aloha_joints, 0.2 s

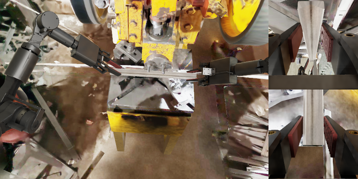R joints -83 53 96 -99 73 66 -71, 574 -225 69, 35 54 -77, 91 0 42, 30. L joints 31 94 -105 -53 -44 88 -114, 576 97 80, 0 -71 -70, 100 0 0, 28. Camera -16 -18 935, 50 4 -86, 7 -100 0
[0.544, 1.635, -1.834, -0.926, -0.762, 1.544, -1.987, 0.33, -1.441, 0.923, 1.671, -1.734, 1.270, 1.143, -1.239, 0.35]

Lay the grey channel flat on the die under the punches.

[0.546, 1.636, -1.835, -0.924, -0.761, 1.537, -1.984, 0.01, -1.441, 0.928, 1.670, -1.730, 1.268, 1.138, -1.240, 0.00]
